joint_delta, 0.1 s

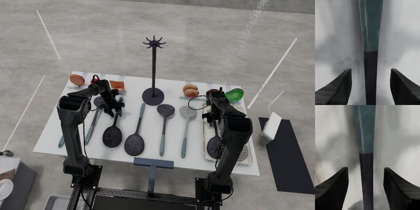R joints 2 116 -76 -15 65 8, 343 -344 37, -18 -23 -96, 3 -97 22, 41. L joints -3 119 -77 -17 65 3, 338 232 30, -22 -24 -95, 8 -97 22, 45. Camera -133 -40 913, 54 4 -84, 11 -99 3

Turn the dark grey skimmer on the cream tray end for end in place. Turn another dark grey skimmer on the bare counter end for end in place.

R506515497485506511486 L506517494483506512482
